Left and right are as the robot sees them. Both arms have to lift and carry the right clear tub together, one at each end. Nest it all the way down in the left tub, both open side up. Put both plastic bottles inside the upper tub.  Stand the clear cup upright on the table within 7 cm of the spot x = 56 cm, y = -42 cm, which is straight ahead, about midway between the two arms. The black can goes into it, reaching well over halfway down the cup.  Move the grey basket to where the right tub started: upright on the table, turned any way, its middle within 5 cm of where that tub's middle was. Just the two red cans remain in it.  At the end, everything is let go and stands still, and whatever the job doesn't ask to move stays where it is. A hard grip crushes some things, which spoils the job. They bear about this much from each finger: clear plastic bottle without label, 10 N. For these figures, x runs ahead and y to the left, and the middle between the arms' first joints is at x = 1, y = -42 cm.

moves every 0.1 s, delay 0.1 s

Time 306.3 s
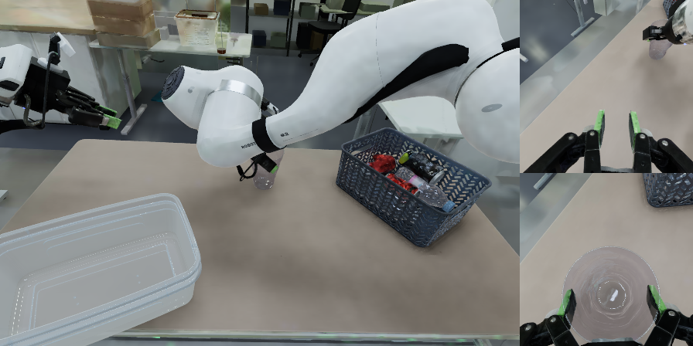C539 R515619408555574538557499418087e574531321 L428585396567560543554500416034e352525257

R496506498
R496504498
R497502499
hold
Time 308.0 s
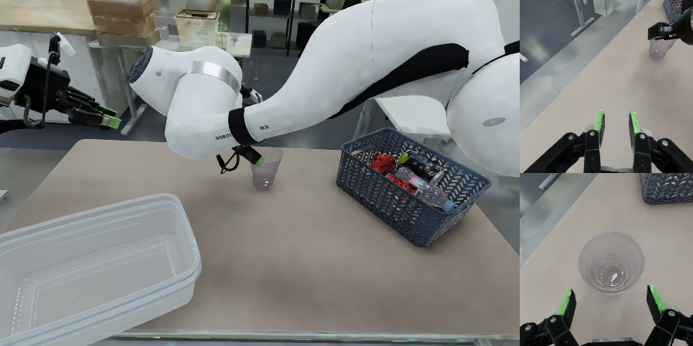C539 R505602401555574540559500419087e571528316 L428585396567560543554500416034e352525257

R524474493495491494500
R535493495495489493500
R535498496495488493500
R536500494495488493500
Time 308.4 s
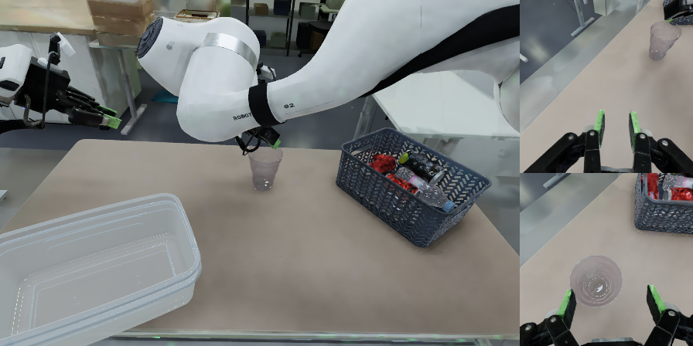C539 R517595399556571542570487429087e579519310 L428585396567560543554500416034e352525257

R535499495496489494500
R535499495496489494500
R536500495495488493500
R536500495495488493480
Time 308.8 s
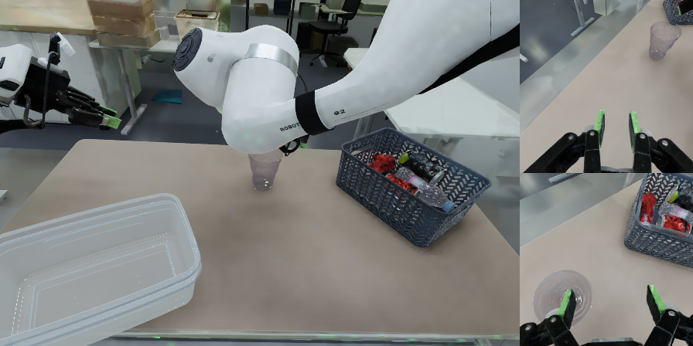C539 R531595397556569547579474444087e588510302 L428585396567560543554500416034e352525257

R536499496495489493480
R536499496496489493483
R535500496496488493494
R536500496496488493500
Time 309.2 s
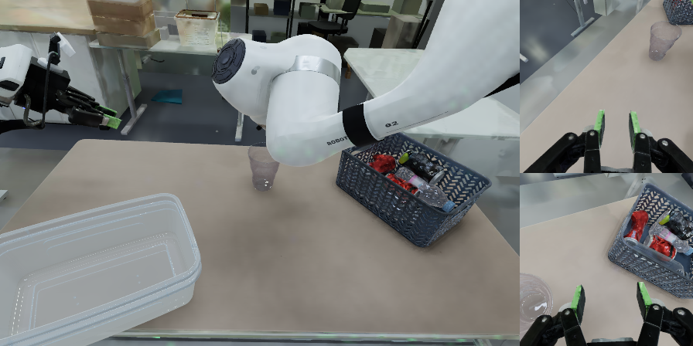C539 R547594395554566552584461462067e597504290 L428585396567560543554500416034e352525257

R536499496495489493500
R535499496495489493500
R535499496496488493500
R536499496496488493500
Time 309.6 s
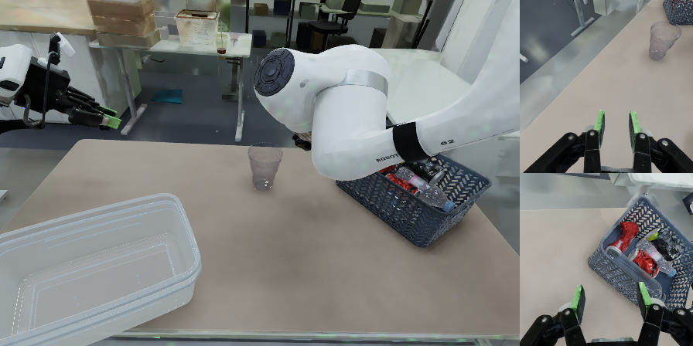C539 R560593394553564556584450478067e602501280 L428585396567560543554500416034e352525257

R537500495495489493500
R536500496495489493500
R535500496496488493500
R536500496496488493500
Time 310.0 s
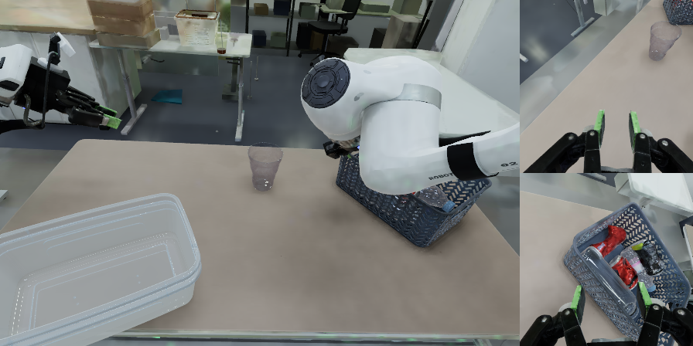C539 R576593392549563560579439499067e609500266 L428585396567560543554500416034e352525257

R536499495495489493500
R535499496495489493500
R535499496496488493500
R536501496496488494500
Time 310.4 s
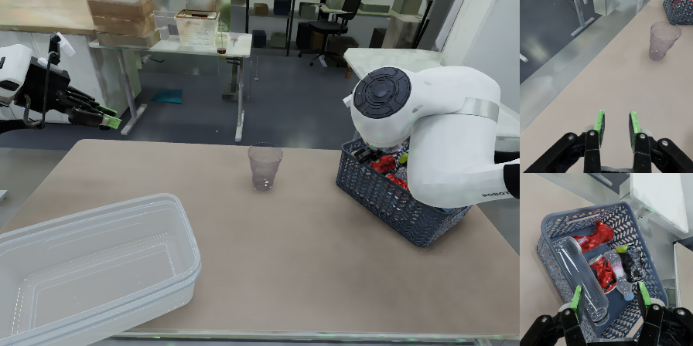C539 R589592391546562563572432514067e613501257 L428585396567560543554500416034e352525257

R536502497496489494500
R535505500496491494500
R534509502496492495500
R531515506497494496500
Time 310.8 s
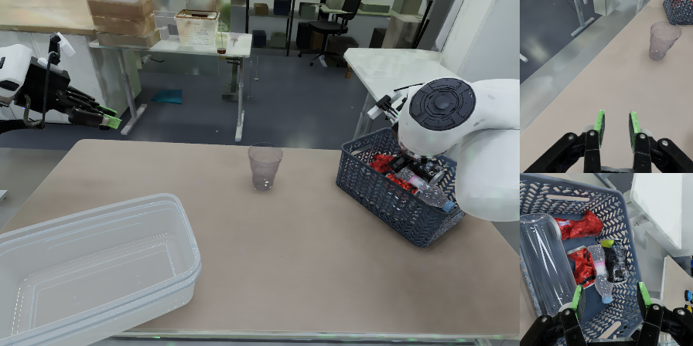C539 R603594390542563565563428529067e616502251 L428585396567560543554500416034e352525257

R528517508499495498500
R515513506
R511512506
R510511507
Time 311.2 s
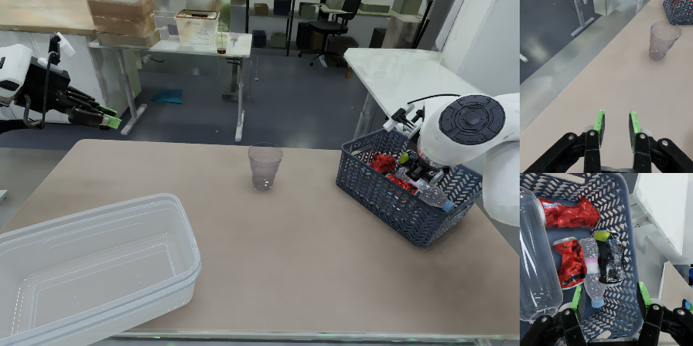C539 R611599393540563566560427532067e616502255 L428585396567560543554500416034e352525257

R513515508
R510511507
R506506504
R505506502
